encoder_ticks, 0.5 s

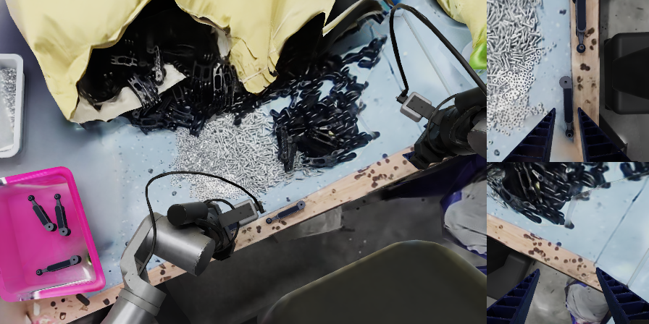R joints 10 -72 13 -109 -63 53 -98, 249 -405 132, 23 12 -96, 46 -89 0, 79. L joints -24 27 -49 -91 40 64 132, 257 33 42, 1 -37 -93, -100 1 -1, 33. Camera 185 28 1095, 18 -8 -98, -42 -91 0
2160,1232,2201,807,1334,2657,936,79,1774,2350,1490,1014,2503,2777,3551,33

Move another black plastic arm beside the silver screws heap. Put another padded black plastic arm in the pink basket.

2160,1232,2201,807,1334,2657,936,80,1773,2332,1483,1080,2512,2736,3583,10
